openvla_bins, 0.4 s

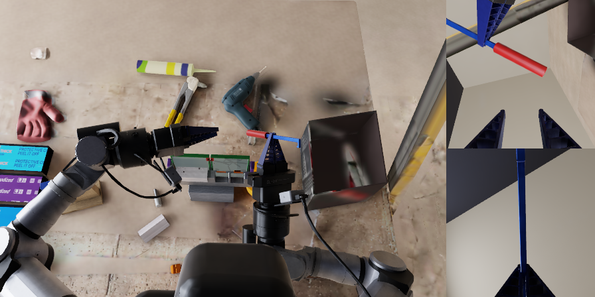R 116 -27 851, 2 -97 -23, 89 -9 44, 5. L -22 -38 898, 98 -14 17, -12 26 96, 35. Camera 1173, -1 -41 -91

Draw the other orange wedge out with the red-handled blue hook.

126 124 137 108 29 143 0 128 128 128 128 128 128 88
